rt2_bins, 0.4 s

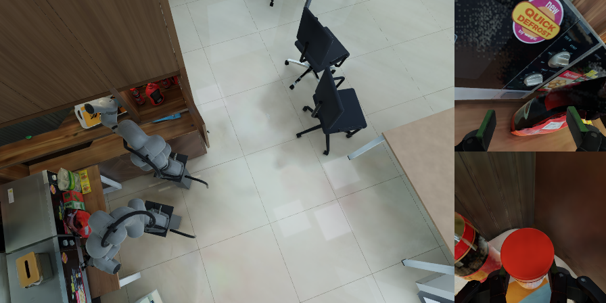R 368 -611 514, 6 -80 -60, -100 -8 0, 49. L 350 519 186, 93 -10 -34, 16 -73 66, 91. Camera -619 173 2121, 6 -29 -95, -98 -21 0

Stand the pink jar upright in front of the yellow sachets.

0 128 128 129 128 128 128 229 128 128 128 128 128 128 0
